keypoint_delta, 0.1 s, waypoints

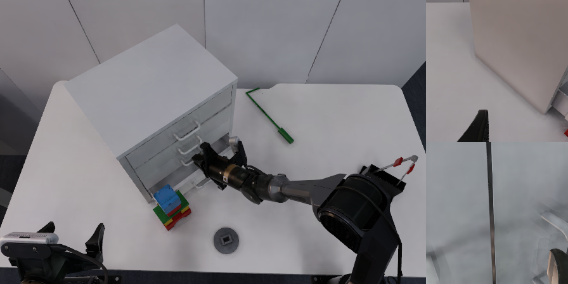R -49 753 355, -68 48 55, 30 87 -39, 6. L -289 599 122, 4 51 86, 100 -1 -3, 99. Camera 892, -1 88 48, 100 1 0

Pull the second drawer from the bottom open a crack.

R521502471502503497498493502 L500500500500500500500500500
